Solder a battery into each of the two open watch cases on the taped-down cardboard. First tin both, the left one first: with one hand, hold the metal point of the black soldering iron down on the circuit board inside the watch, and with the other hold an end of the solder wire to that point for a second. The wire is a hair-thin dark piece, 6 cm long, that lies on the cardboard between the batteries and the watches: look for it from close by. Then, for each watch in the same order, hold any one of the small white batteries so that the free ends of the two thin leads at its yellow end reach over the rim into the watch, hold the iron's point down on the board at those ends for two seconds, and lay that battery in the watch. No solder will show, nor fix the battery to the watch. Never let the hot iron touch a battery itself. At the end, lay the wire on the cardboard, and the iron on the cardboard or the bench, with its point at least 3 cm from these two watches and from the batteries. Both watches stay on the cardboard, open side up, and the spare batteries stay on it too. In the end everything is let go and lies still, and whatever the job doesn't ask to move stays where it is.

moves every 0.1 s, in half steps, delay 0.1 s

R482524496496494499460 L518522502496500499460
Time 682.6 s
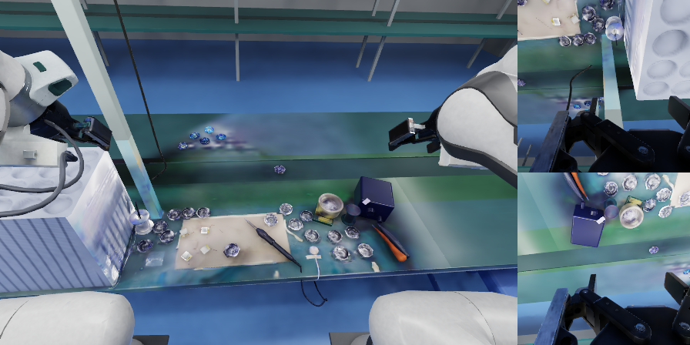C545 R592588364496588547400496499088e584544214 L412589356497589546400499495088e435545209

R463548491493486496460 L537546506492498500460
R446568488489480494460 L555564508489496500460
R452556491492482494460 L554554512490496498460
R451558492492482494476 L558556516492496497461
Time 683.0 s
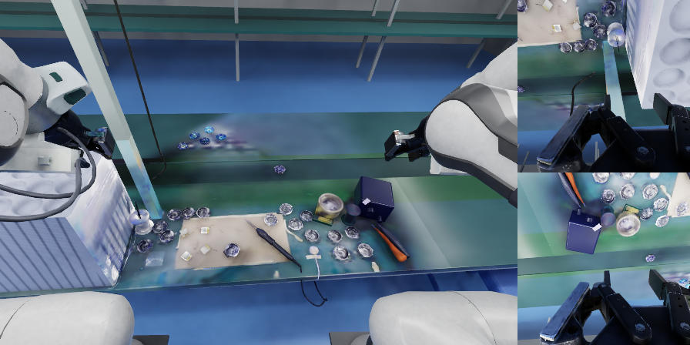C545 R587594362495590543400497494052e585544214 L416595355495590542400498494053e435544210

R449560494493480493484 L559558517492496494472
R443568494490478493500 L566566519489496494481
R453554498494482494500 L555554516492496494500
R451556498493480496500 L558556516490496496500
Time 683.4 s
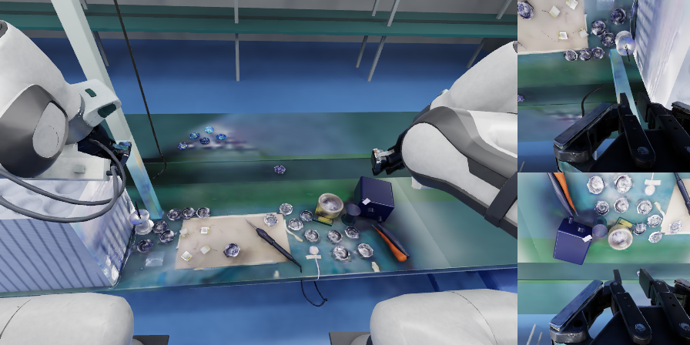C545 R580604360494592538401500486032e588544215 L423604356495593537400497493019e435541213

R448560498492478494500 L561558516489496494500
R441570494492476494500 L569566516489496494500
R451556498493482496500 L556554515492496494500
R449560497492482497500 L559558515492496494500
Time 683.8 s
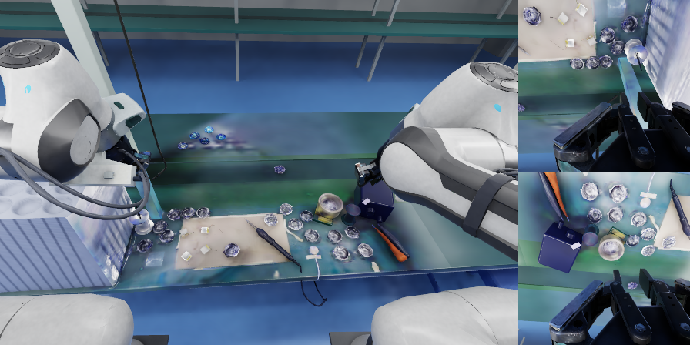C545 R573613358494594533403502476032e590541218 L430612358495595532400497492019e434536219

R446562497490480496500 L562562515489494494500
R438570494490478496500 L569568513489494494500
R446556497492482497500 L558556513490494496500
R445560495490480498500 L559558515489494494500
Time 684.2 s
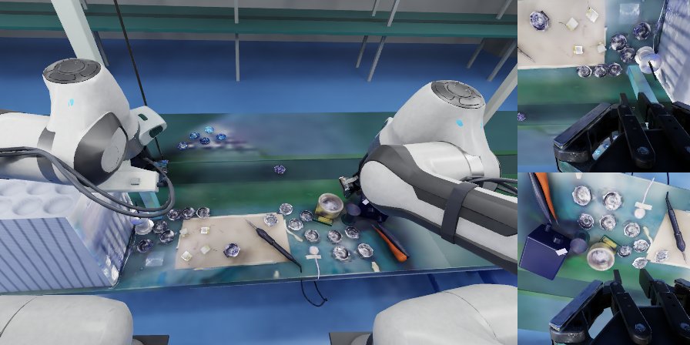C545 R566622357494596528405504468032e593537223 L437621359495596527400497490019e434531226

R443562497489480497500 L562562515487494493500
R435572494489478497500 L569566516487494493500
R446558497490482498500 L561552516489494494500
R445562495489482497500 L563552519489494494500
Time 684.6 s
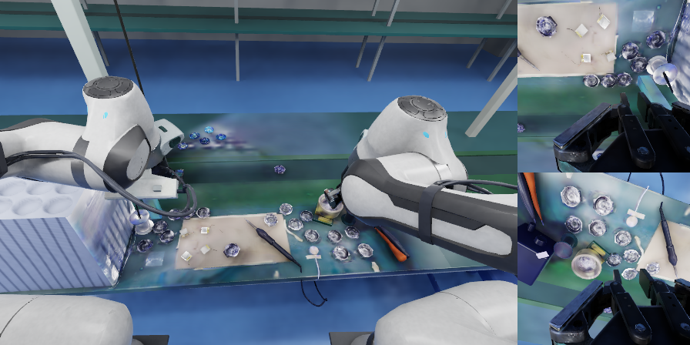C545 R559630355494597523409504459032e593532231 L444631359495598521401497489019e435526235

R443566494489480497500 L568556520487494493500
R436572492487478496500 L573562520485492493500
R448560495489482497500 L562552518487494493500
R445564495489482497500 L565556520487494493500
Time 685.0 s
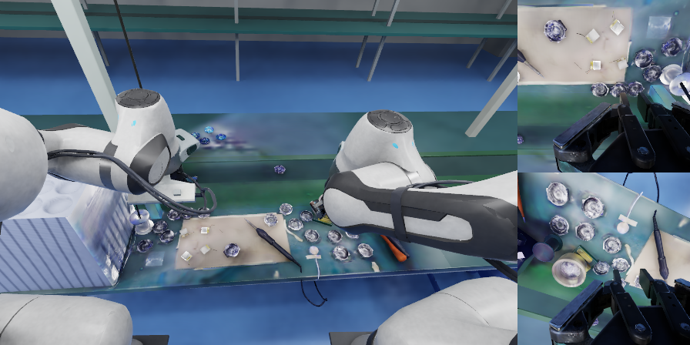C545 R552640353495598517413505450032e592526242 L451639360495599515401497487019e436522246

R442564498489480497500 L568560520487494493500
R434570498487478496500 L575566519486492494500
R443554499489482497500 L565554518489492494500
R441560499489482497500 L566556519487492493500
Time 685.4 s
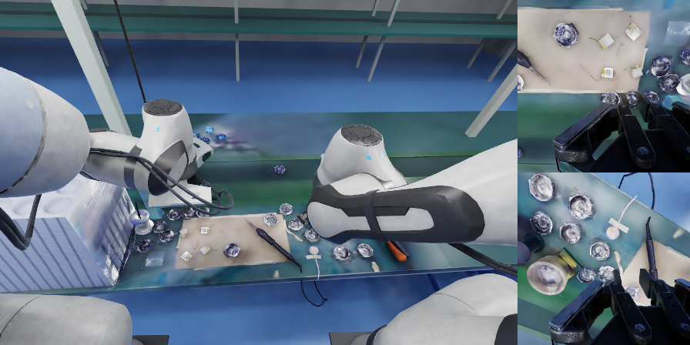C545 R545649351497599512418505442032e589521254 L459648361496599509401498485019e437519260

R439564501487480498500 L565560520486494494500
R435568499486480497500 L565564520486492494500
R443560499489484497500 L555554519489494497500
R446556502489484497500 L538538519493496499500
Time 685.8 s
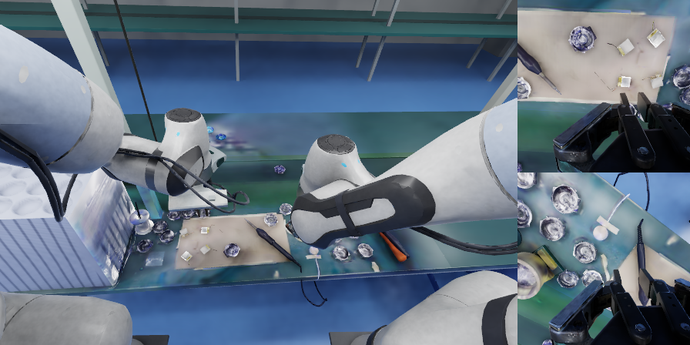C545 R538658350499600507424503435032e583518267 L467656362499600503402499483019e438518272

R452548502490486498500 L520518517
R456542504492488500500 L508504514
R460536502494490500500 L501496513
R465530504494492500500 L500494511
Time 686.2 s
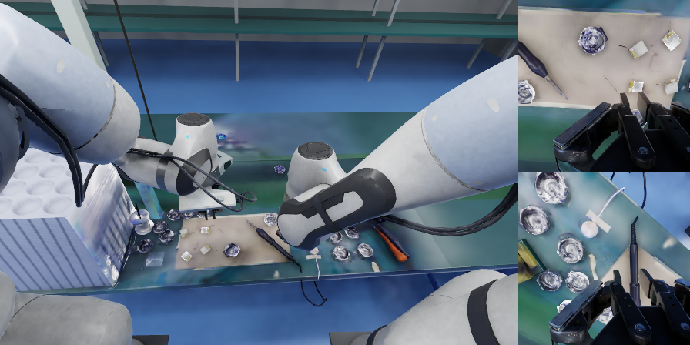C545 R533665349501600502429502430032e577518278 L471660363500600499402500482019e438519280

R469524503496492501500 L498496510
R473520504496492501500 L499496507
R475518503497494500500 L499498504
R475518503497494500500
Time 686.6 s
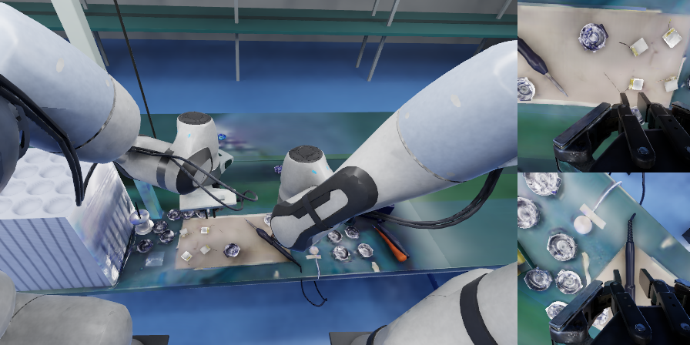C545 R530668349502600500431501428032e573519283 L471660364499600500402499482019e438519280

R475518503497494500500
R479514504
R483510506
R487506507
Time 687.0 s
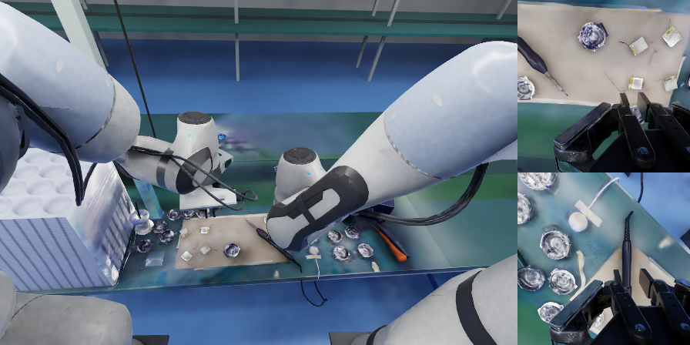C545 R528670348502600498432500426032e571519285 L471659364499600501402499481019e438519280

R489504506
R490502504
R494502503
hold
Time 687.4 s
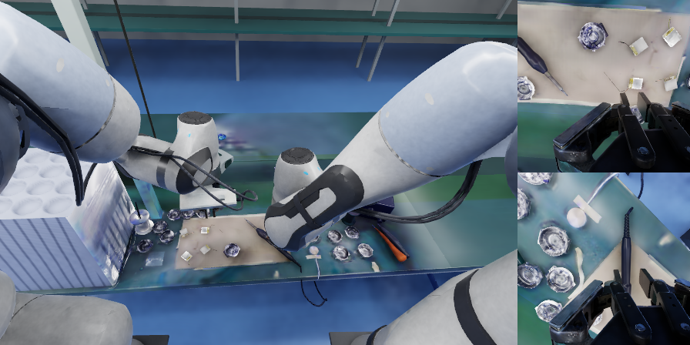C545 R527671349502600499433500426032e570519287 L471660364499600501402499481019e438519280

hold
hold
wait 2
R504516496
R506528492
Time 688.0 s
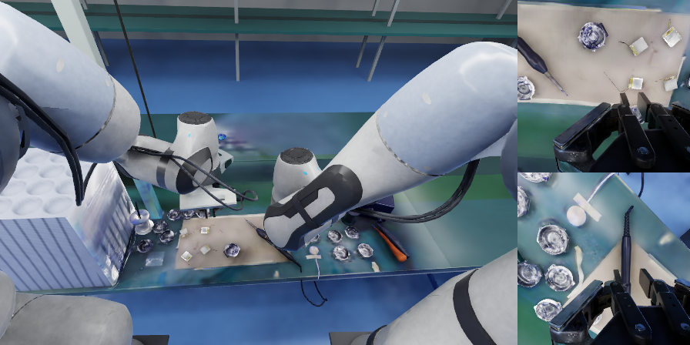C545 R527671349502600499433500425032e570520288 L471660364499600501402499481019e438519280

R507532490
R510536487
R511534489
R511530489
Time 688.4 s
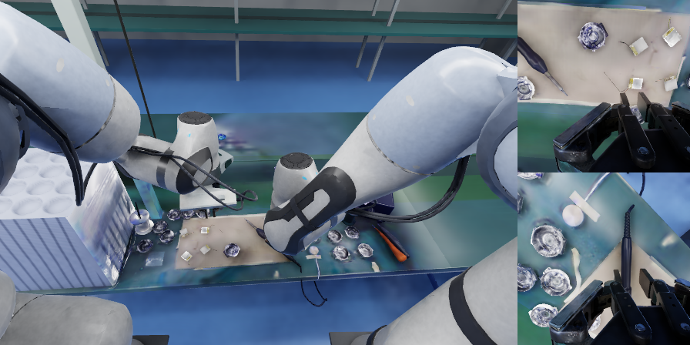C545 R527675349501600498433500425032e568521291 L471660364499600501402499481019e438519280

R513522490
R513520493
R513518493
R513514493
